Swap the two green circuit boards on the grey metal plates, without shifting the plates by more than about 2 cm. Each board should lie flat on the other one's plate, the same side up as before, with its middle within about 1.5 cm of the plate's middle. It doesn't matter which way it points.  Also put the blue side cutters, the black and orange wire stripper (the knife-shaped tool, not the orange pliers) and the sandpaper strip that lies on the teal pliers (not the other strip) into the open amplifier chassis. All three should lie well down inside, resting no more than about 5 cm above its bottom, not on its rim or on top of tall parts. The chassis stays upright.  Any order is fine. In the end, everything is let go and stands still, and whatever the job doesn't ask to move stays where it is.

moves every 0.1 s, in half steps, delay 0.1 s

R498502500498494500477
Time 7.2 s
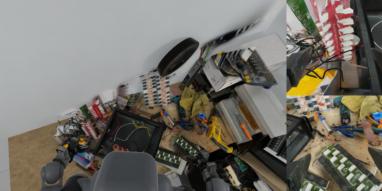C562 R584795320483558579598502520089e589729171 L419794332526559576594502467089e414754186

R496502498496488498477
R494508496494478496482
R486514493492472496494
R480524491490468494500
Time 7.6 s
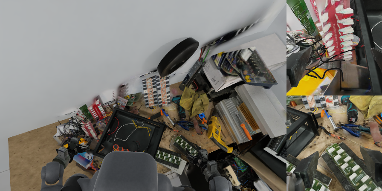C562 R582795320474561575595502531067e594727174 L419794332526559576594502467089e414754186

R471528489490464494500e572468545
R465532488490464492500e571470551
R463536486490464492500
R457536484490464492500
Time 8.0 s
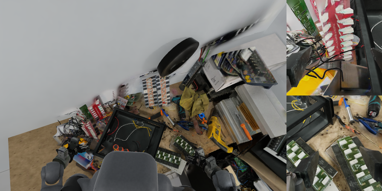C562 R575801318460567563585501553066e607722183 L419794332526559576594502467089e414754186

R459536484490464492500
R457534484492464492500
R459532486492464492500
R459530488494464492500
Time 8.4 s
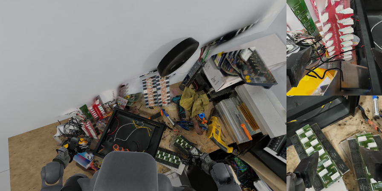C562 R566807314450573547569501573066e618718195 L419794332526559576594502467089e414754186

R461530490494462490500
R463530488494464490500
R470524491496470492500
R476518491498478494500
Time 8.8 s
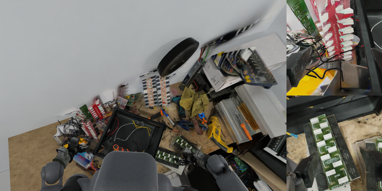C562 R559812312445577532551501586066e627715209 L419794332526559576594502467089e414754186

R482516493498482494500
R486514495498484494500
R488510499500486494500
R490508498500488496500
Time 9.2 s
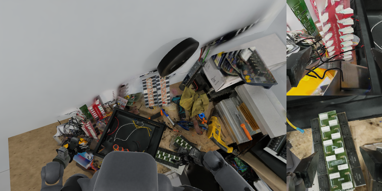C562 R555816311444580523539501592066e632712219 L419794332526559576594502467089e414754186

R490508496498490498500
R492508498498490498500
R492508498500490496500
R494508498500492496500
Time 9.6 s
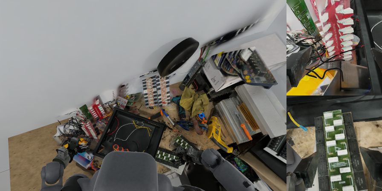C562 R553817310444581518531500595066e634710227 L419794332526559576594502467089e414754186

R496504498
hold
hold
hold
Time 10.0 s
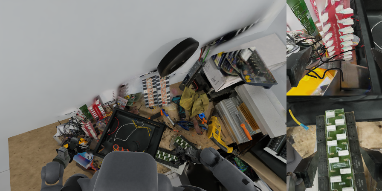C562 R552818310445582516528500596066e635708231 L419794332526559576594502467089e414754186

R490514502
R480528505
R474544501
R470552499
R476550491
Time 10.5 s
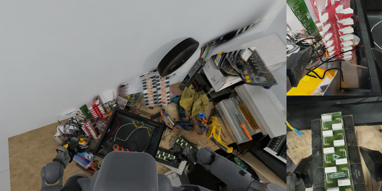C562 R548823313445581518530499595066e636704244 L419794332526559576594502467089e414754186

R481542489
R490528490
R494516494
R498506498500502500460
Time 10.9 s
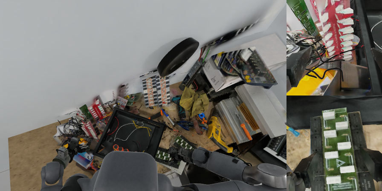C562 R544830312445582516529500596066e635700261 L419794332526559576594502467089e414754186

R500502500500502500460
R500500498500500500460
R498500498500500500460
R498500498500500500460
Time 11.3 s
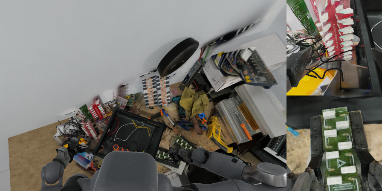C562 R544830312445582517529500596043e634700261 L419794332526559576594502467089e414754186

R498500498500500500460
R510492496
R520482491
R532468492
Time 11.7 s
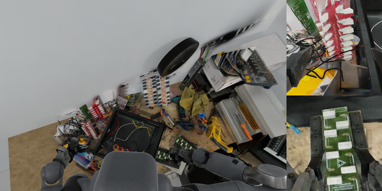C562 R546830311446582516528500596043e635701257 L419794332526559576594502467089e414754186

R534460494
R544450496
R552440495504504504490
R533456510506506504490
